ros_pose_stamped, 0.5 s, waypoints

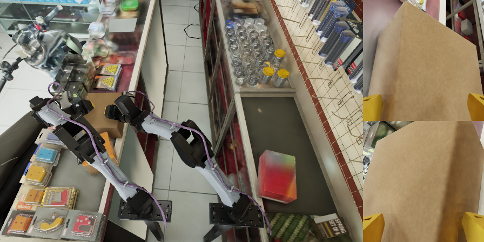R 399 360 95, 52 66 -53, 28 -72 -63, 68. L 393 491 113, 72 -39 -57, 9 -76 64, 74. Camera -178 43 926, 55 1 -83, 5 -100 2
right_pose: {position: {x: 0.3993, y: 0.3596, z: 0.0945}, orientation: {x: -0.875, y: -0.028, z: -0.312, w: 0.370}}
right_gripper: {position: 0.0682}
left_pose: {position: {x: 0.3934, y: 0.4908, z: 0.1126}, orientation: {x: 0.869, y: 0.174, z: 0.355, w: 0.297}}
left_gripper: {position: 0.0744}

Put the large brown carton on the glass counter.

right_pose: {position: {x: 0.4115, y: 0.2992, z: 0.1227}, orientation: {x: -0.877, y: -0.011, z: -0.319, w: 0.359}}
right_gripper: {position: 0.0673}
left_pose: {position: {x: 0.3793, y: 0.5036, z: 0.1334}, orientation: {x: 0.866, y: 0.188, z: 0.338, w: 0.319}}
left_gripper: {position: 0.0757}
